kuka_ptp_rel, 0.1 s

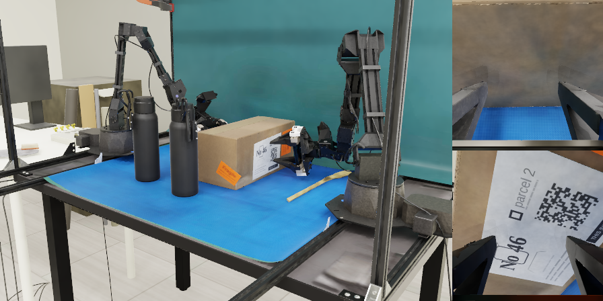R joints -50 27 49 -65 -79 84, 152 -101 86, -22 97 -9, 34 -1 -94, 58. L joints 38 8 56 52 -47 -23, 144 94 86, 0 -91 -42, -100 0 0, 59. Camera -990 -812 438, 76 60 -25, 62 -78 0

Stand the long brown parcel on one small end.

R: PTP_REL {A1 0.02, A2 -0.01, A3 0.08, A4 0.03, A5 -0.02, A6 -0.05}
L: PTP_REL {A1 -0.04, A2 -0.01, A3 -0.06, A4 -0.05, A5 0.04, A6 -0.04}
